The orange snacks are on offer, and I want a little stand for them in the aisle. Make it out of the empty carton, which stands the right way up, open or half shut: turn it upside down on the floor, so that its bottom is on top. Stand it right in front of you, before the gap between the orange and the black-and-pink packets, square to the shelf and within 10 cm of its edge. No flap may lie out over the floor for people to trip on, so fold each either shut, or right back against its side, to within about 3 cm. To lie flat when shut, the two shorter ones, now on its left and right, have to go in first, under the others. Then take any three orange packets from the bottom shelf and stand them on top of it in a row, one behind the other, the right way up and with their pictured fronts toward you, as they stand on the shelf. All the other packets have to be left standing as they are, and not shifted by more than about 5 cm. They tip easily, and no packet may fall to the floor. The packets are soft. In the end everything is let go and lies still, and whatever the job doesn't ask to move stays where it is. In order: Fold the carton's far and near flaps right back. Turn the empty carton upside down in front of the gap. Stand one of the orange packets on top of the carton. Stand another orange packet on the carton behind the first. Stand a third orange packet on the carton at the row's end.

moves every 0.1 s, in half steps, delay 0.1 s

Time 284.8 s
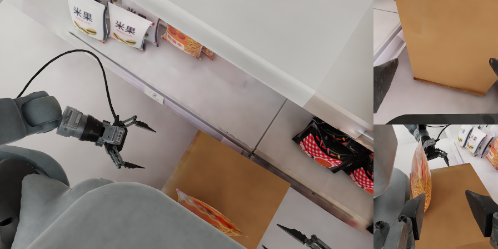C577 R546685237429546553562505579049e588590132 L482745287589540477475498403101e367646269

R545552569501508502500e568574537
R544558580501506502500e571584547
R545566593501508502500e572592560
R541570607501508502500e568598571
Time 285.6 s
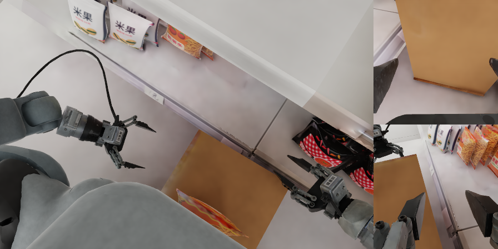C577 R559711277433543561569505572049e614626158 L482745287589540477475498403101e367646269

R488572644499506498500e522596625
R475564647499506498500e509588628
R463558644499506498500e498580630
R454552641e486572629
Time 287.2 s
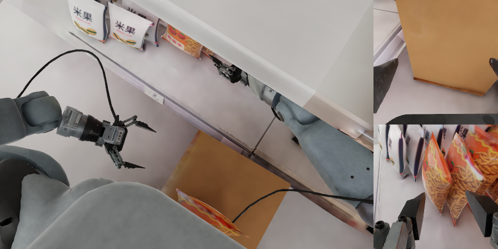C577 R525735355440546565574502567049e601665231 L482745287589540477475498403101e367646269

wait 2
R483516520
R466530537
R469522526
R480526520
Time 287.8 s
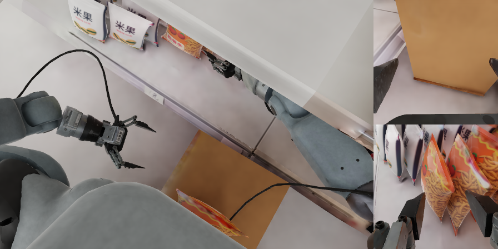C577 R520737359440546565574502567049e598666235 L482745287589540477475498403101e367646269

R481526524
R468522522
R486518512
R491516508
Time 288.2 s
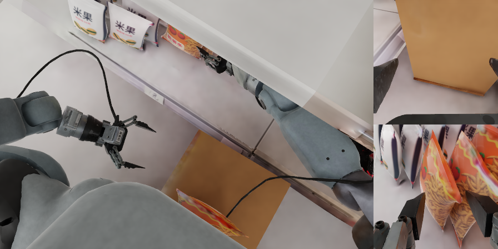C577 R516741364440546565575502567049e593668240 L482745287589540477475498403101e367646269

R488514510
R482514510
R485512507
R488514505
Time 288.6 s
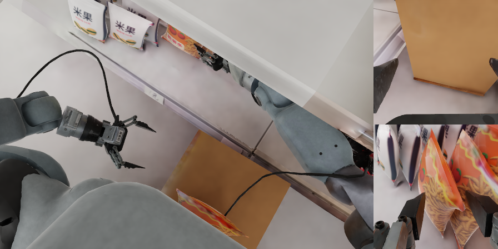C577 R514743367441546566575502566049e590669242 L482745287589540477475498403101e367646269

R488512505
R488510505
R488510505
R491508502
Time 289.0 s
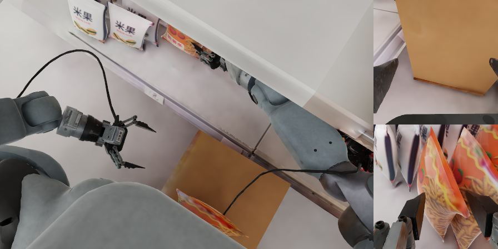C577 R512744368441547566575502566049e587670244 L482745287589540477475498403101e367646269

R496506498
R499504496
R496502495
R496504495
R497502497
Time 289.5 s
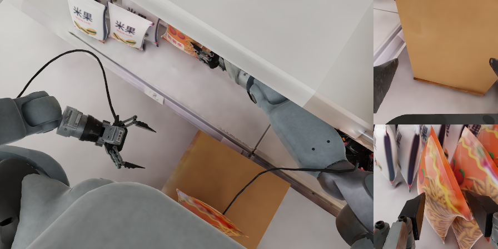C577 R512745369441547566575502566049e587670244 L482745287589540477475498403101e367646269

hold
hold
hold
R499500498502500499460
R497500497502500499460
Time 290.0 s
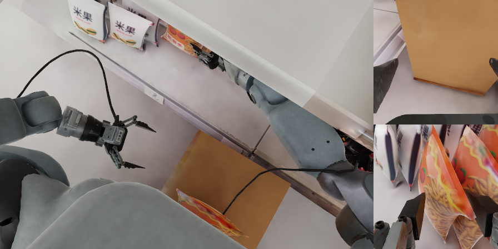C577 R512745368440547565575502567049e587671244 L482745287589540477475498403101e367646269

R496500495500500500462
R498502494500502500476
R499500496500502500477
R498498494500500500477
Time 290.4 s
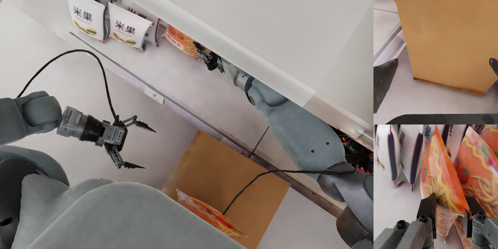C577 R511745367441546566575502566023e587671244 L482745287589540477475498403101e367646269

R495486491500500500478
R494474487
R492458481
R493446480
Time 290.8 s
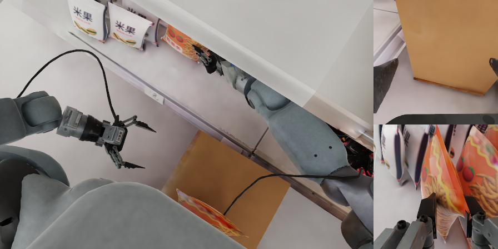C577 R510743364441547565575502566023e589670242 L482745287589540477475498403101e367646269

R494460490
R494478500
R500492506
R502494506
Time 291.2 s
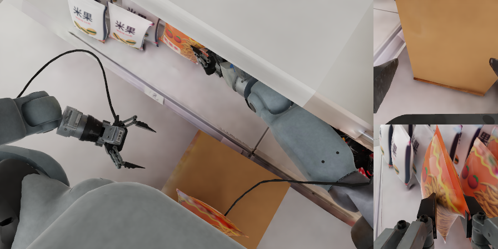C577 R509738361440547565574502567023e593669239 L482745287589540477475498403101e367646269

R502494506
R502494506
R502494506
R501496504
hold
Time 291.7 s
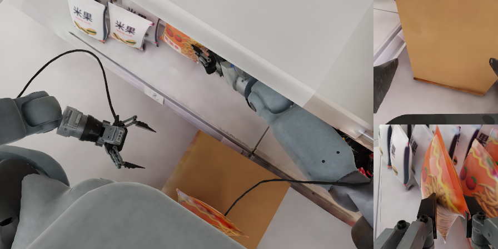C577 R509737362441547566575502566023e593668239 L482745287589540477475498403101e367646269

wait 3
R507474462
R515446425500502500490
R515434403500502500490
R504430400500502503490
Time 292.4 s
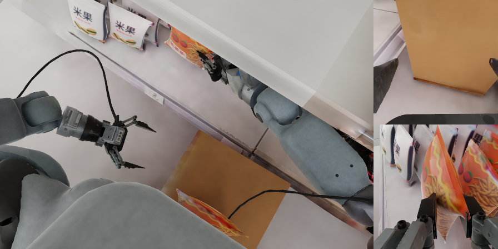C577 R513732353443548567576501564023e600666231 L482745287589540477475498403101e367646269

R506432398
R508436399500500503490
R508436399
R508436399500500503490
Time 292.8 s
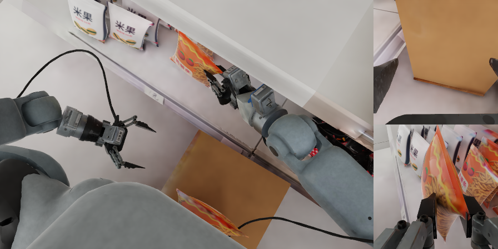C577 R518719334444547568578502563023e611660214 L482745287589540477475498403101e367646269

R512434400
R514434402497498503490
R520430409498496501490
R527422417501494502490
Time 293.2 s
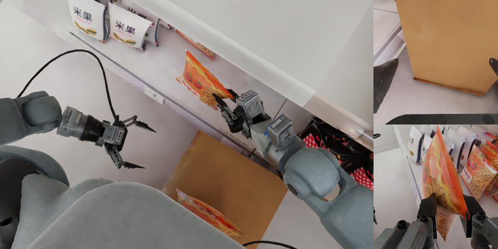C577 R522706314444548568578504562023e617650195 L482745287589540477475498403101e367646269

R535422421500494503490
R538422424500492503490
R527444427500492500490
R516466432502494499490
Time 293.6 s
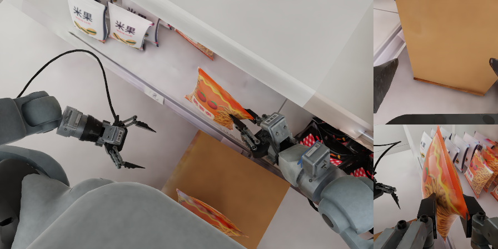C577 R529693300440547565576505565023e620637177 L482745287589540477475498403101e367646269

R509478430500494500490
R505488454
R500498450498494501490
R496500433498492501490
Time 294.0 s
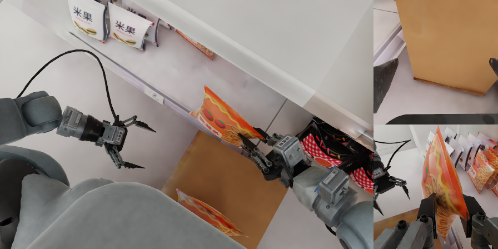C577 R533688289439547563574505568023e617628164 L482745287589540477475498403101e367646269

R499504422496494501490
R494504447497494503490
R493508448498494501490
R494512434498492501490
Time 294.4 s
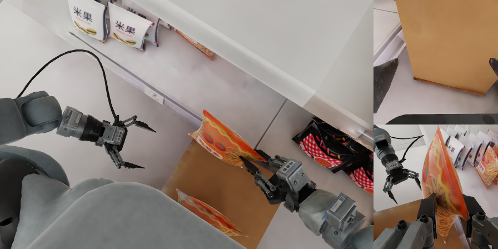C577 R533687276435547560570505572023e612620152 L482745287589540477475498403101e367646269

R493516424497492503490
R494512450
R492514457496496501490
R491514452
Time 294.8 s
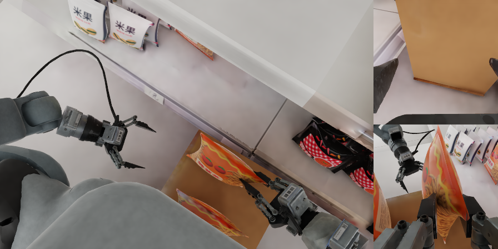C577 R533689265433547557567505574023e607614145 L482745287589540477475498403101e367646269

R492516454498496501490
R493512464
R494516474
R496518480
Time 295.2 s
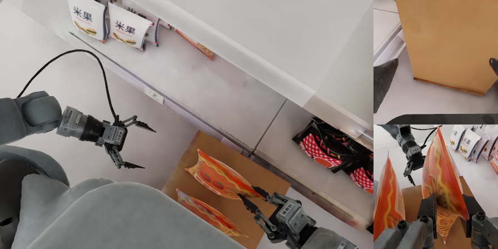C577 R532691258431547556565505576023e605610142 L482745287589540477475498403101e367646269

R496516483
R498514486
R498514486
R498516486
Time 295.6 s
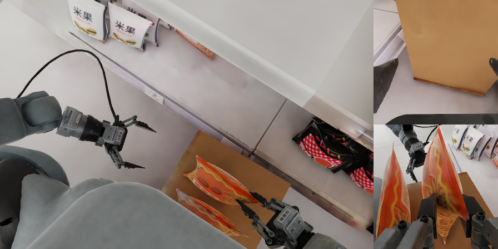C577 R531694256431547555565505576023e604609141 L482745287589540477475498403101e367646269

R497516484
R498510488
R499504493
R499502496
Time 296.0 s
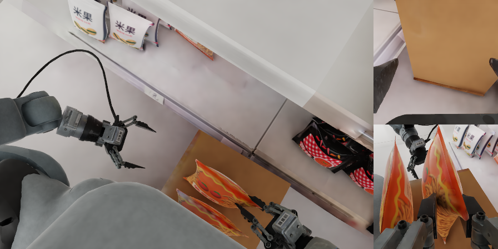C577 R531696254431547555565505576023e604609141 L482745287589540477475498403101e367646269

R497502497
R497502497
R497502497
R497502497
R497502497
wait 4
R501502502498500501528
R503502503498500501528
R507500505500500500523
R511496507502500499507
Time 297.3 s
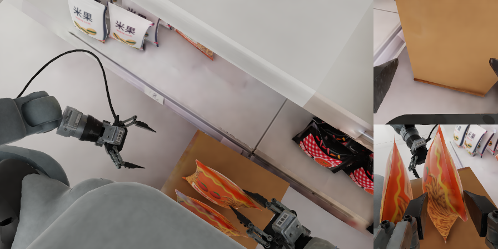C577 R531696253431547555565507576046e604609141 L482745287589540477475498403101e367646269

R520486502
R529480494
R553460479507500505500
R571442463510500512500
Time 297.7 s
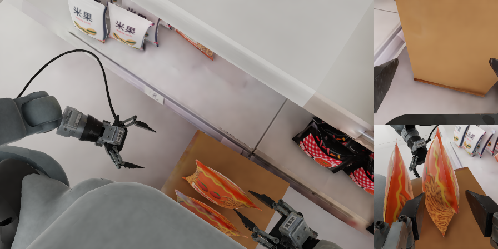C577 R533694252430547554564508576049e602607139 L482745287589540477475498403101e367646269

R586446472509504511500
R584450484511504509500
R551472496508502504500
R524496501
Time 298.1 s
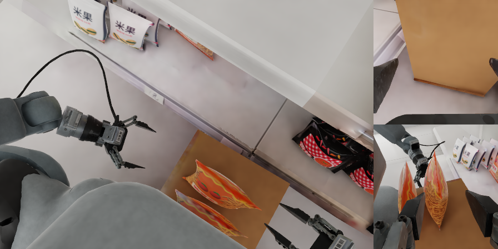C577 R547682246426535557564509577049e593599132 L482745287589540477475498403101e367646269

R505496503
R505496503
R505496503
R504496505
R503498503
hold
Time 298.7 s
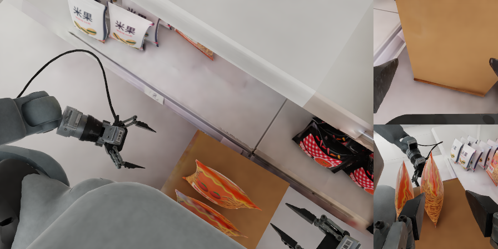C577 R549682246426535558564508576049e593599132 L482745287589540477475498403101e367646269

hold
R505504503e505504503
R517516514e518516511
R532534528497500497500e533530524
R549550545496502493500e545544535
R561562563498502491500e556558547
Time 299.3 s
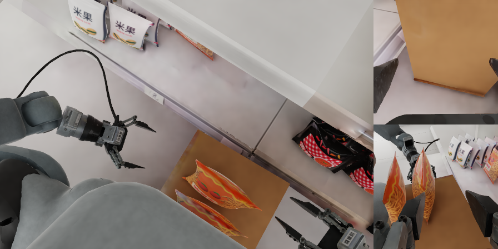C577 R552685249426536558564508577049e597602135 L482745287589540477475498403101e367646269

R569572581498504491500e561570563
R574580603497506490500e563580578
R572584619497506490500e561588590
R570584638499508490500e554594604
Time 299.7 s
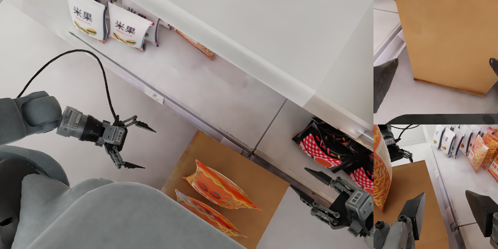C577 R566701268431542559566505575049e610618150 L482745287589540477475498403101e367646269

R564584650499510490500e542596614
R554582659498512491500e530598622
R540574668499514493500e516596628
R526568667500514494500e502590629
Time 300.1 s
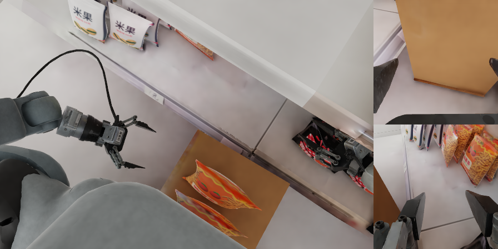C577 R577717300438546563571501570049e618638174 L482745287589540477475498403101e367646269

R511562661499512496500e488584628
R502554653497514497500e479574623
R491546641497514500500e469564612
R483542622497512500500e465554601
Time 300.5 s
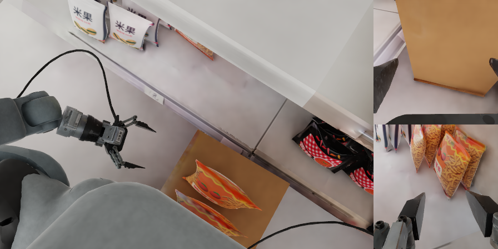C577 R577728333445548568577500563049e616654199 L482745287589540477475498403101e367646269

R481534605497510500500e463544586
R482528581497508500500e466532568
R487520558498508501500e473522549
R492514533e484512527
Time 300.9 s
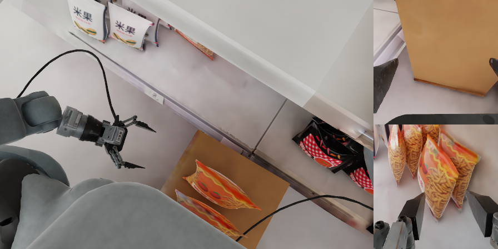C577 R573734351448549570581501559049e609662215 L482745287589540477475498403101e367646269

R498506513e493504511
hold
hold
hold
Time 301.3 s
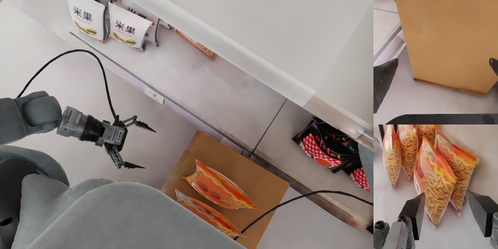C577 R572735355449549571582502557049e607664219 L482745287589540477475498403101e367646269

hold
R486518520
R473534539
R474526528
R483524520
R484526521
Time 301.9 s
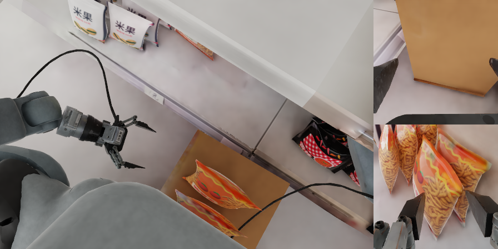C577 R568739361450549571582502557049e603666225 L482745287589540477475498403101e367646269

R470524523
R485518510
R491516508
R487518509
